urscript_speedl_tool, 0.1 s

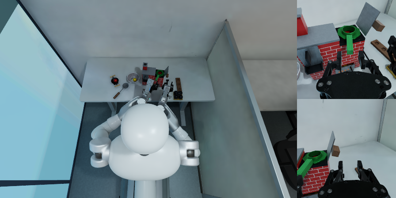R 176 1044 679, 33 0 95, 95 0 -33, 31. L 60 1050 693, 40 21 89, 91 0 -41, 33. Camera 1228, 1 89 46, 100 -1 0

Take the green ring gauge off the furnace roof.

speedl(in_tool([0.000, 0.000, 0.000, 0.00, 0.00, 0.00]), a=5) # right
rq_move(146) # right
speedl(in_tool([-0.015, 0.005, 0.114, -0.08, -0.01, 0.02]), a=5) # left
rq_move(161) # left
